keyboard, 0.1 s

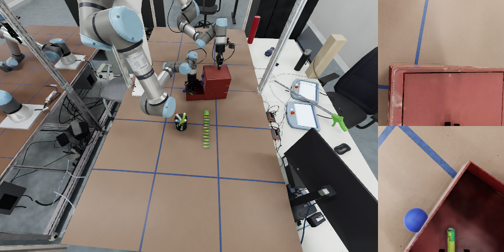R 20 961 1056, 0 99 -11, 78 7 63, 27. L 236 777 1108, 4 90 -43, 9 -43 -90, 8. Camera 1009, 0 82 58, 100 0 0

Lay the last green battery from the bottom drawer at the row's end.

R> f5 x1 L> x1
